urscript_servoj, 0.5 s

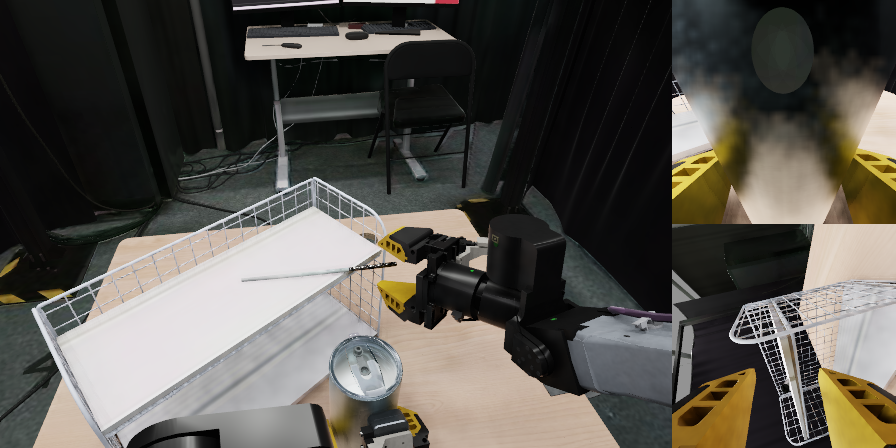R joints 14 70 29 28 -27 95, 338 -115 207, 73 66 -20, -27 1 -96, 55. L joints -82 132 52 45 -87 -33, 212 -62 45, 100 9 -3, 9 -100 -2, 86. Camera -72 11 595, 79 -11 -60, -14 -99 -1
servoj([0.2519, 1.2228, 0.4996, 0.4949, -0.4761, 1.6556]) # right
rq_move(105) # right
servoj([-1.4383, 2.3000, 0.9090, 0.7885, -1.5164, -0.5784]) # left
rq_move(18) # left

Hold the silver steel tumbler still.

servoj([0.2619, 0.9571, 0.5466, 0.0368, -0.4041, 1.4447]) # right
rq_move(89) # right
rq_move(91) # left
